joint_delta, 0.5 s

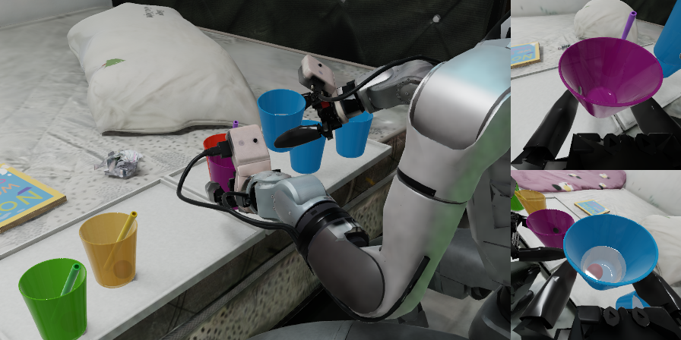R joints -32 -16 16 -9 3 39 23, 366 -34 146, 72 56 -42, 68 -70 23, 63. L joints -19 22 -10 -9 -13 33 -6, 360 81 90, 87 -34 -37, -37 -93 -1, 63. Camera -181 583 513, 61 -63 -48, -71 -70 0

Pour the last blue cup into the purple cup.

R396414504514487495579483 L477510450490494489441484
